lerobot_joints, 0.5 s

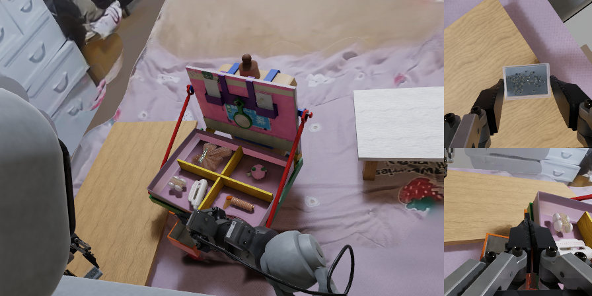R joints -74 74 9 128 -14 -21 -49, 338 115 213, 40 86 -32, 90 -32 28, 5. L joints 102 62 0 -118 -21 -30 5, 220 363 111, -13 -23 -97, -87 50 0, 44. Camera 1 -193 860, 61 29 -74, 19 -96 -22
{"right_j1.pos": -73.6, "right_j2.pos": 73.6, "right_j3.pos": 9.2, "right_j4.pos": 127.6, "right_j5.pos": -14.1, "right_j6.pos": -20.8, "right_j7.pos": -48.8, "right_grip.pos": 5, "left_j1.pos": 101.5, "left_j2.pos": 61.7, "left_j3.pos": -0.4, "left_j4.pos": -118.0, "left_j5.pos": -21.4, "left_j6.pos": -30.2, "left_j7.pos": 5.3, "left_grip.pos": 44}

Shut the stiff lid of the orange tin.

{"right_j1.pos": -67.2, "right_j2.pos": 74.2, "right_j3.pos": 12.7, "right_j4.pos": 122.7, "right_j5.pos": -1.2, "right_j6.pos": -32.2, "right_j7.pos": -52.6, "right_grip.pos": 0, "left_j1.pos": 101.5, "left_j2.pos": 61.7, "left_j3.pos": -0.4, "left_j4.pos": -118.0, "left_j5.pos": -21.4, "left_j6.pos": -30.2, "left_j7.pos": 5.3, "left_grip.pos": 0}
